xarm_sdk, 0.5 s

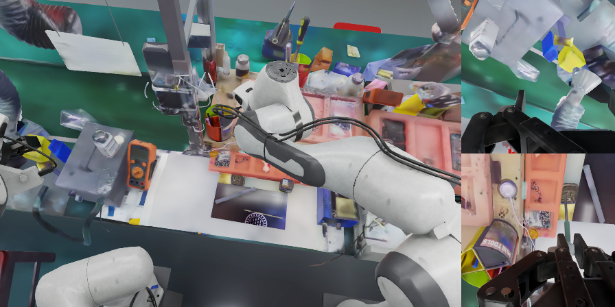R 455 54 244, -1 16 -99, -100 -5 0, 13. L 243 600 424, 38 26 -89, -57 82 0, 87. Camera -12 38 1136, 42 6 -90, 15 -99 0
right.set_servo_cartesian([455.4, 54.1, 243.8, -180.0, 9.4, -86.9])
right.set_gripper_position(129)
left.set_servo_cartesian([243.5, 600.5, 423.9, 180.0, 27.4, -145.4])
left.set_gripper_position(845)

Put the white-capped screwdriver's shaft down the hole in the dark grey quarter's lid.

right.set_servo_cartesian([518.1, 107.9, 265.5, -179.4, 34.7, -86.6])
right.set_gripper_position(0)
left.set_servo_cartesian([243.5, 600.4, 423.9, 180.0, 27.4, -145.4])
left.set_gripper_position(846)
